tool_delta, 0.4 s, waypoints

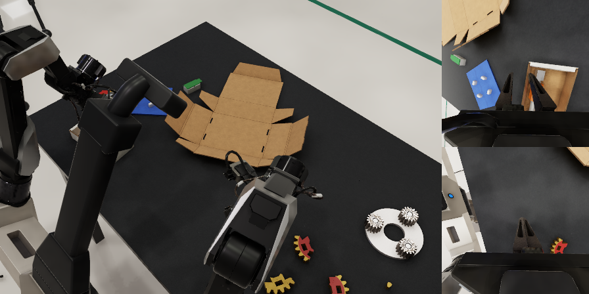R 38 838 519, -37 84 39, 85 14 50, 0. L -279 894 848, 62 78 -2, -46 35 -82, 29. Camera 964, 0 76 65, 100 0 0

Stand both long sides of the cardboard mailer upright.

R500500500 L631491596535487506499
